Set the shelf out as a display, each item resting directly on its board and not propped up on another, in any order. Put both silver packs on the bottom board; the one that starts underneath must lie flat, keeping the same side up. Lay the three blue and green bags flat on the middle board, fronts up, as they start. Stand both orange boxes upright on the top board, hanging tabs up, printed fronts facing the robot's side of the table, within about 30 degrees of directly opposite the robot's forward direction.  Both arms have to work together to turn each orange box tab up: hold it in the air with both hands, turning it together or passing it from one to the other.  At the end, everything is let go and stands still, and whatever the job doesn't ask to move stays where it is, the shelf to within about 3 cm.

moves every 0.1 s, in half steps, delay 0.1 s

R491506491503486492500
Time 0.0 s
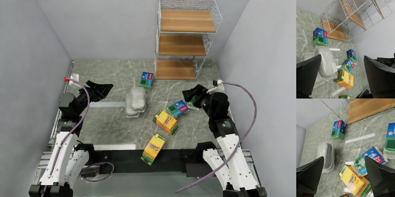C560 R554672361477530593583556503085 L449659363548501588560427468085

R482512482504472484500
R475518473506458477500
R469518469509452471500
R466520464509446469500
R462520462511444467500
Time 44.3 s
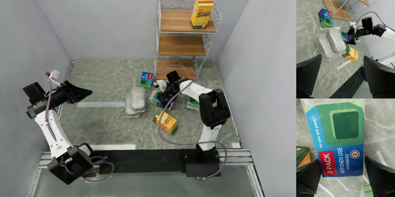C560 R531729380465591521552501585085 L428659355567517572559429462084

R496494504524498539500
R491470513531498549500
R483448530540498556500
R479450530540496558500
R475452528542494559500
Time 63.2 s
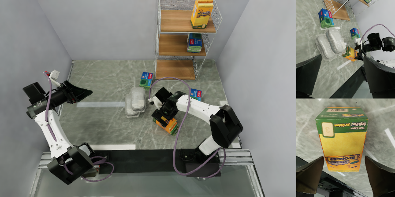C560 R528723344484598512562501579085 L428659355567517572559429462084

R474544521507504507500
R476534520509504507500
R476526520509504507500
R478512518509504507466
R480506516508504505466
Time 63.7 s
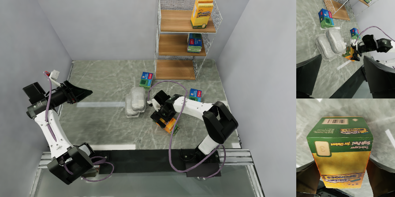C560 R527730346483598512562501579080 L428659355567517572559429462084

R485502512506504505475
R487502513506504505484
R487502513506504505485
R487502511506504505485
R489486511506504503490
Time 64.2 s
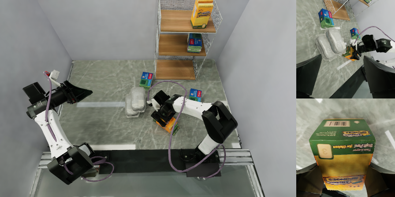C560 R526731346483598513562501578067 L428659355567517572559429462084

R491472507506504503490
R493456505506502503490
R496442504
R497444506
R500450504
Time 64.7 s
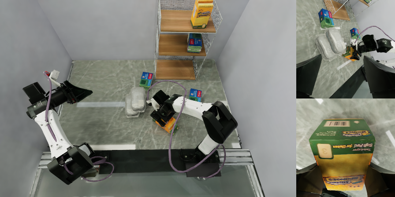C560 R525729346482597513563501578066 L428659355567517572559429462084

R502462502
R504470500
R502470502
R502470504
R500472504
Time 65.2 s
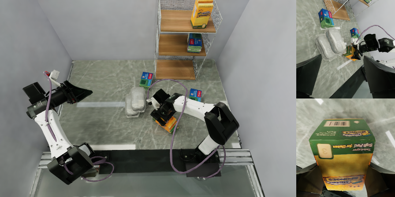C560 R525726346482597514563501578066 L428659355567517572559429462084

R502480504
R504492500
R504502498
R502504500
hold
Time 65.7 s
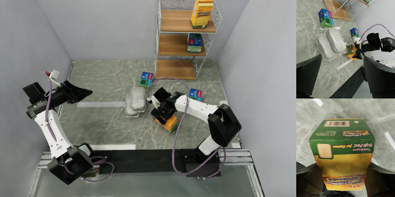C560 R525723346481597515563500578066 L428659355567517572559429462084

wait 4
R498472502497506508490
R498442502494512515490
R496414502494518521490
R496426498494516519490
R494434497491520525490
R492448497485524531490
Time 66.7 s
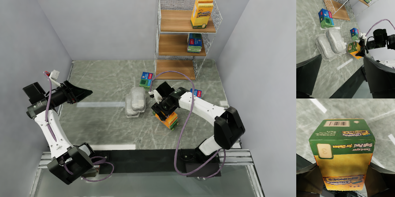C560 R524713349475595518568504573066 L428659355567517572559429462084

R487454507480530538490
R480450518483534546490
R470450521485534551490
R463450522486534553490
R459448528488534555490
